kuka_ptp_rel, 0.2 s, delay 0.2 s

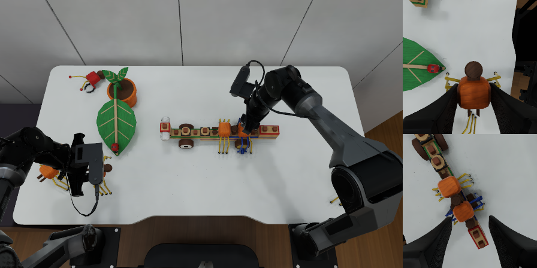R joints 19 101 -77 4 62 -43, 338 -155 162, 9 14 -99, 89 -46 2, 58. L joints 13 73 -41 -16 65 101, 186 283 146, 3 -27 -96, -99 -12 0, 43. Camera -1 -1 854, 38 -1 -93, -2 -100 1

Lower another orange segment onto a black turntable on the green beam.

R: PTP_REL {A1 -2.97, A2 -1.64, A3 0.85, A4 -0.44, A5 1.00, A6 5.47}
R: GRIP(58.3)
L: PTP_REL {A1 -2.67, A2 2.04, A3 -4.23, A4 0.20, A5 0.09, A6 -3.04}
L: GRIP(0.0)
